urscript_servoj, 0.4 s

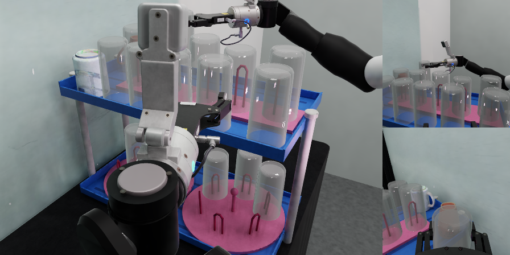R joints 57 37 -23 -66 44 26 48, 658 -211 434, 66 75 -1, 75 -66 -1, 57. L joints 2 62 -20 -111 -69 27 -56, 397 181 421, 34 -94 0, -94 -34 0, 71. Camera 165 589 631, 44 -75 -49, -86 -50 0
servoj([0.9915, 0.6439, -0.3935, -1.1539, 0.7676, 0.4556, 0.8318]) # right
rq_move(53) # right
servoj([0.0331, 1.0860, -0.3564, -1.9354, -1.1962, 0.4765, -0.9776]) # left
rq_move(2) # left

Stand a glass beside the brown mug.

servoj([1.0170, 0.5619, -0.4053, -1.2486, 0.7701, 0.5343, 0.7024]) # right
rq_move(101) # right
rq_move(0) # left
